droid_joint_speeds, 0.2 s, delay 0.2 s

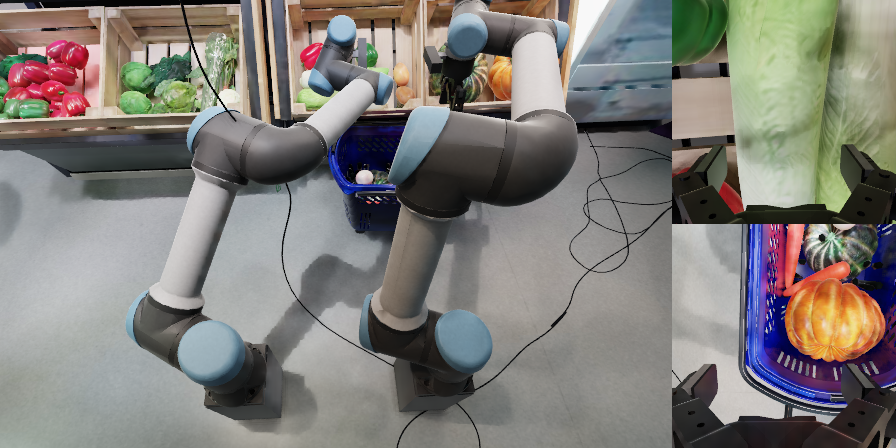R joints -199 -72 77 -88 -93 -109, 596 -324 587, -14 0 -99, 99 0 -14, 85. L joints -211 -37 49 -131 -73 65, 902 -44 496, 55 1 -83, -83 3 -55, 77. Camera -200 4 1271, 54 -1 -84, -4 -100 -1

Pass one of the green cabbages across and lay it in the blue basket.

[0.00, 0.00, 0.00, 0.00, 0.00, 0.00, 0.00, 0.02, 0.11, -0.16, 0.04, -0.01, 0.02, 0.09]
